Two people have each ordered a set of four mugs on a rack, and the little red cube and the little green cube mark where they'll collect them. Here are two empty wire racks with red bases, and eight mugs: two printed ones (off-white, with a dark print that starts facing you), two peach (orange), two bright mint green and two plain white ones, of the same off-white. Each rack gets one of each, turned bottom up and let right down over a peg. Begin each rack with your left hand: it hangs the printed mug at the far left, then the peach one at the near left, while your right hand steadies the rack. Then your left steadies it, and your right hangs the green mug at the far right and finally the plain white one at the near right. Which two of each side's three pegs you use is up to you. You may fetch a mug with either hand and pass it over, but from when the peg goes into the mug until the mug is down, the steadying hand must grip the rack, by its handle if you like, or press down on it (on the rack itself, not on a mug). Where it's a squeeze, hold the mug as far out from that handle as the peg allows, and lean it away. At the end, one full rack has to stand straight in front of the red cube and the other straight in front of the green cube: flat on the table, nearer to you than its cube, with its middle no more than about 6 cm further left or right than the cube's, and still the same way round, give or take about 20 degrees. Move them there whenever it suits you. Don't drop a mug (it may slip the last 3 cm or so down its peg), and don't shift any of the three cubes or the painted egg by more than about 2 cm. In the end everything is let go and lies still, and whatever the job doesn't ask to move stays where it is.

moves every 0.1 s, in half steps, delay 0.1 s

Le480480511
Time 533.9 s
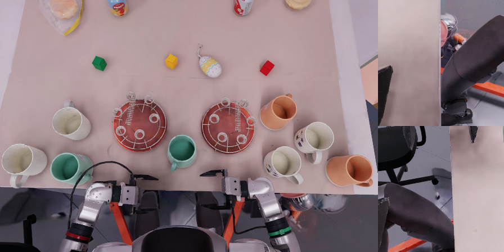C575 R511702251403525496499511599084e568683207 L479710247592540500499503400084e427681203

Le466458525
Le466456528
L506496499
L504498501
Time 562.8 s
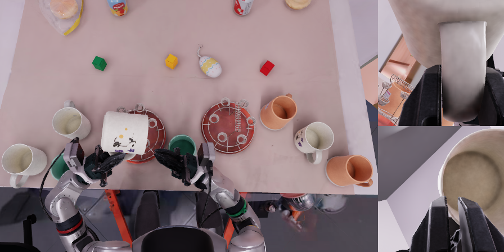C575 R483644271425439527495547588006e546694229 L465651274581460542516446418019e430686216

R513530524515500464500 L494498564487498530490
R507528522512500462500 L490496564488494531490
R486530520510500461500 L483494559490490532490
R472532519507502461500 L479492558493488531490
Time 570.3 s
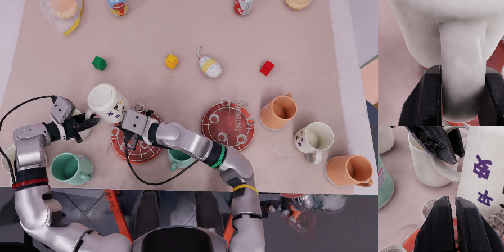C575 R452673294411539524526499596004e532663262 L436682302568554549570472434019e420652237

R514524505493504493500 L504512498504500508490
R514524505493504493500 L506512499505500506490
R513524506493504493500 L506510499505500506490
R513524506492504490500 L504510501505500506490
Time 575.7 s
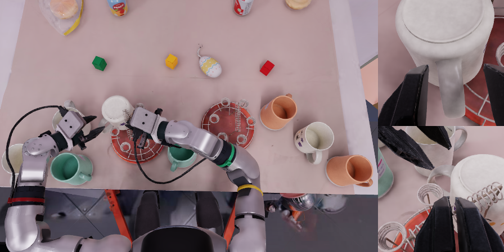C575 R459671294413542524527501596004e536662263 L438683298561554558567503426036e417649226

R572462516493498510500 L525468513524514487500
R576466516494498508500 L525464513525514488500
R546468510497498508500 L514478507516510491500
R549468514500500507500 L514480505516510491518
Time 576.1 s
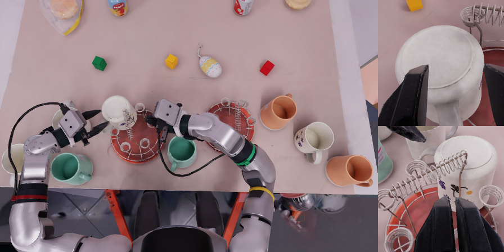C575 R473669297412542521527507596004e547660261 L443676301571539559560510421036e417652228

R560470519498504506500 L518474505520510489518
R577470529499508504500 L523468506525512488509
R550470520501506506500 L514480505516508491500
R553472522503508502536 L512482501516508491500
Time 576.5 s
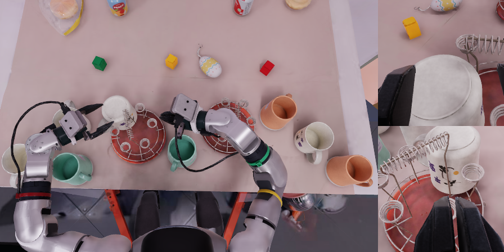C575 R483668299412544521528510596004e553658259 L446672302577528558556516418054e418655229

R564470527503510502536 L513478499518510491500
R581470534503514499521 L518472498525512488500
R553472525503510502500 L511482498517508493500
R554470523503510502500 L509482494517508493500
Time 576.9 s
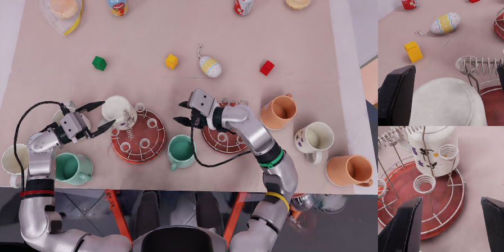C575 R494667303415546525533510594039e558656257 L449668302581517556552523418054e419658231

R566468524504514501500 L510482490520508492500
R583466531506518499500 L512480486526510491500
R554470520504512501500 L507484490519508494500
R556474522503514499500 L506484487519506494500
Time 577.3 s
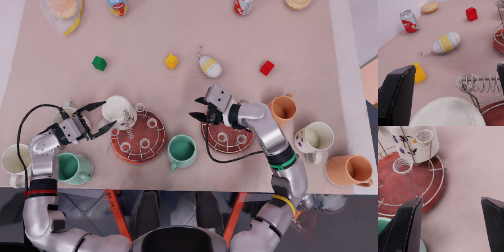C575 R505666306418549530540509591039e562654254 L450665301584506553549531419054e419660231

R567476522503516499500 L506484480522508493500
R584476527502520497500 L508480474527510492500
R557476520504514501500 L508484481519508494500
R558480518504514498500 L503486478518506495500
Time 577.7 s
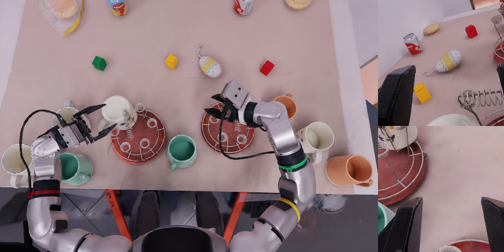C575 R516666308423553536548509587039e565651251 L451662298587496550547540421054e420663230

R568486518502516497500 L504484469522506496500
R587490522500522493500 L506480460528510495500
R557488515502516497500 L507484473519508496500
R559492514501516496500 L504484469521506498500
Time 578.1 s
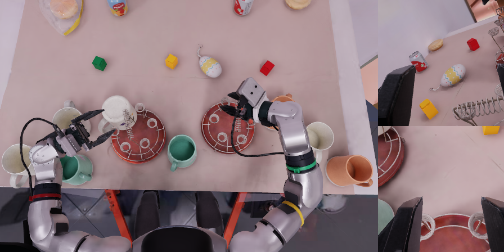C575 R527667311429557542556509583039e568650249 L452659293588488546545549426054e419664228

R568496511499518494500 L505486462524506500500
R587500512496522492500 L503482453529506501500
R559494509499516497500 L503484468520504499500
R559496507498516496500 L503486468520504502500
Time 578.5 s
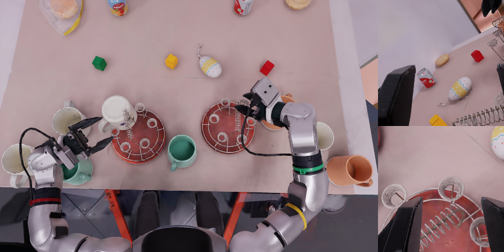C575 R538670312437563545564509577039e569649247 L452657287589482541544559432054e419666226

R568500503497518493500 L501484464525502503500
R587508502495522489500 L501484457529502503500
R559498502499514494500 L502488470519502504500
R557502498496514495500 L503490471519502504500
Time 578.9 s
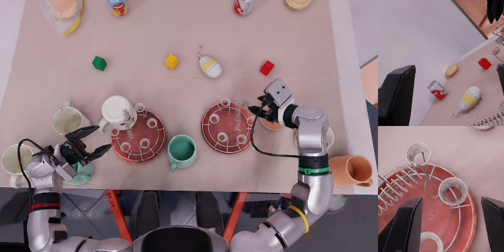C575 R549674312445569547571509570039e570648246 L451654281590477538542569442054e418666223

R568508493493518493500 L502490465523500506500
R576510492492520490500 L501490460525500505500
R559502495496516492500 L503494471518500505500
R549500493496514495500 L504494476515500506500
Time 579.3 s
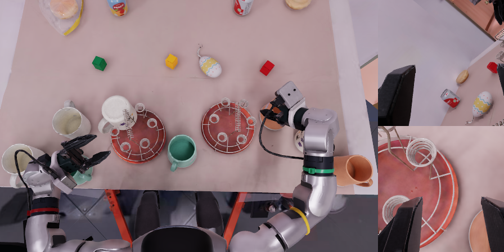C575 R559678310453575547577509563039e571647245 L451652275590474535541578452054e418666220

R545498492496512495500 L505498479513500506500
R543498491498512496500 L505498479513500506500
R536496493498510496500 L504500481511502505500
R531492494499510497500 L504502483508502503500
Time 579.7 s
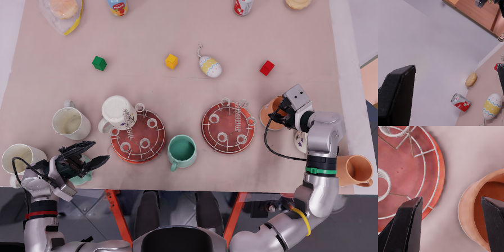C575 R566681308459579545581509558039e571647245 L451651272591473533539583460054e418666218

R527492497501508498500 L504502488505502503500
R523490499503508499500 L502502490503500502500
R524490497503508499500 L502504490503500502500e504516491
R523490499501508498500 L502504490e506518492
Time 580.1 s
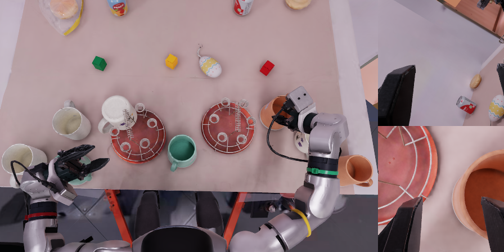C575 R569682307462581544583508556039e572647244 L451650270591473532538585464054e418666217

R524492497501508498500 L504504491503500502500
R517490500 L505504493
R510486502 L503506495
R509484504 L504506498
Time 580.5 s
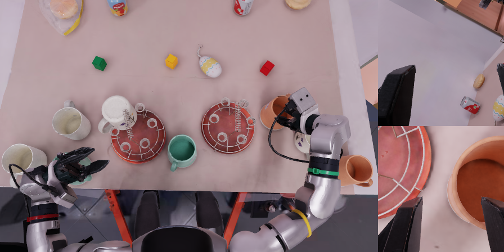C575 R571683306464582544584508554039e572647244 L452650269591473532537587467054e418668216

R509484504 L503506499
R507484505 L503508499
R504484505 L503506499
R502486504 L503506499
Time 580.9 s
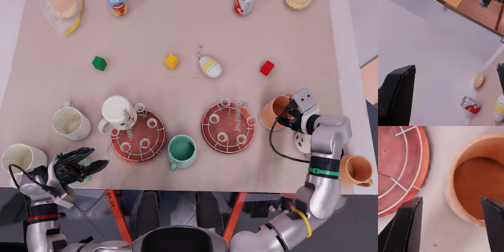C575 R572683306465582544584508553039e572647244 L452650269591473532537587468054e418668216

R503488502 L503506499
R502492501 L501504498
hold
hold
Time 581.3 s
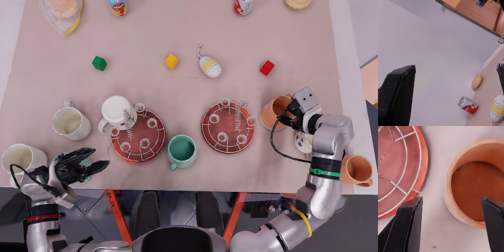C575 R572681306464581546585507553039e572647244 L452650269591474531537587466054e418668216

hold
hold
R497512505497498501500
R490524510494496498500
R489540516492496494500
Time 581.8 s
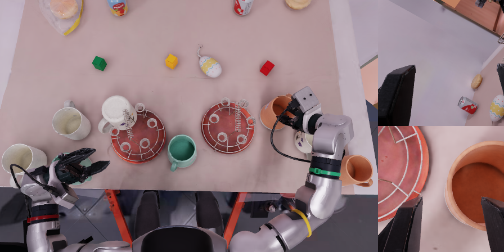C575 R572682307463581546585508553039e571647245 L452650268591474531537587466054e418668216

R489550516490496493500
R491552516495498494500
R494546513
R495540511
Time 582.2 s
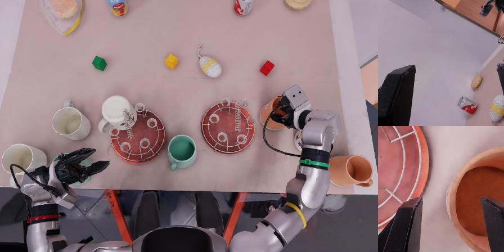C575 R569689310464584542584509554039e568650249 L452650268591474531537587466054e418668216

R493522510
R494520508
R495520507
R494522505
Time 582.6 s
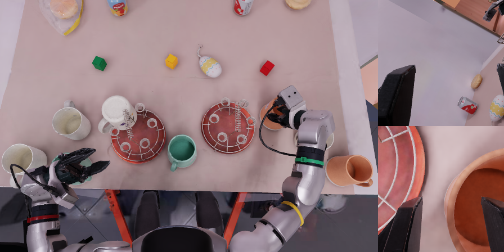C575 R568693311465584542584509554039e567652250 L452650268591474531537587466054e418668216

R495522504
R495522504
R494520505
R494518505
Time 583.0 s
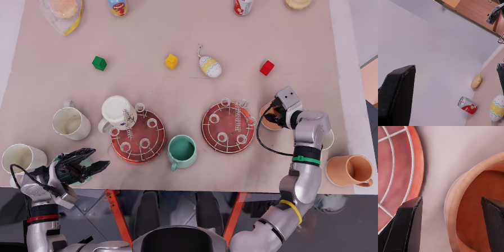C575 R568696312465584542584508554039e566653251 L452650268591474531537587466054e418668216

R498514503498498499461
R499508502498498499461
R500504500499498497477
R498504499499498497491
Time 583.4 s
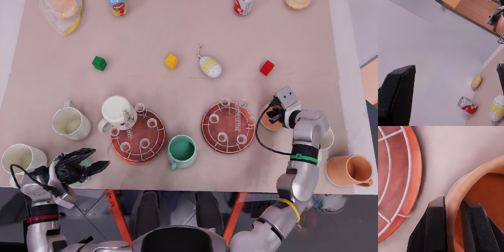C575 R567698313464583542584509554010e565654252 L452650268591474531537587466054e418668216

R497504501499498497491
R498504499498498499491
R498504499
R498504499
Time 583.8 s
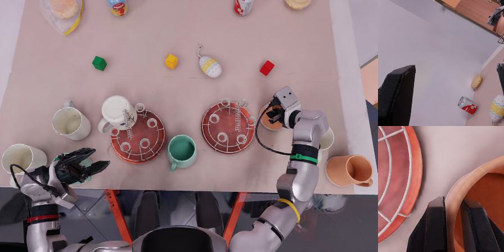C575 R567698313464584542584509554010e565654252 L452650268591474531537587466054e418668216

hold
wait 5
R494478501
R492452504
R485428511509498504491
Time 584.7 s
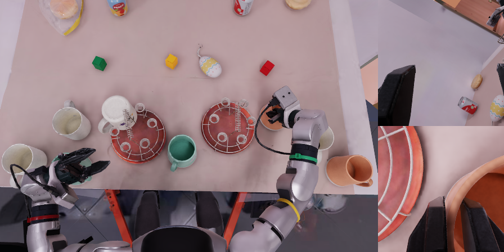C575 R566697312465585540583509554010e564653252 L452650268591474531537587466054e418668216

R483410525520496509491
R484420523519496511491
R476418532529494518491
R472422537534494521491
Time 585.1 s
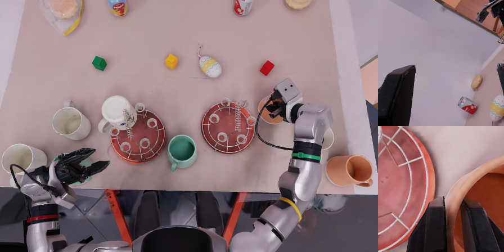C575 R563687315461581544582508557010e564649253 L452650268591474531537587466054e418668216

R474436531529494518491
R470426533534494521491
R468416536539494525491
R472426529532494520491
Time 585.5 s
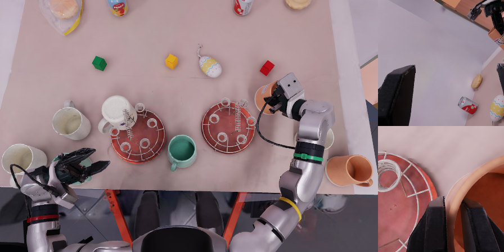C575 R559679319453570553579508560010e565649252 L452650268591474531537587466054e418668216

R468422524532494520491
R457418524533490526491
R459422520530490523491
R454422514527488524491
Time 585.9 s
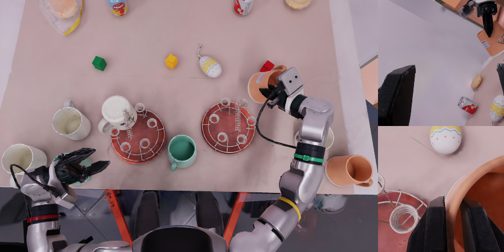C575 R553671323444557560576508564010e565649252 L452650268591474531537587466054e418668216

R444420510526486525491
R441422508526484525491
R437428500523482526491
R433432495519480528491 L499500497
